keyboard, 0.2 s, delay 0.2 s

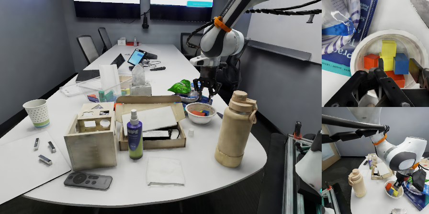R 228 341 787, 1 100 -3, 81 -2 -58, 44. Camera 449, 1 45 89, 100 -2 0

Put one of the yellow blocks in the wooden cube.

> d1 f18 s1 x1
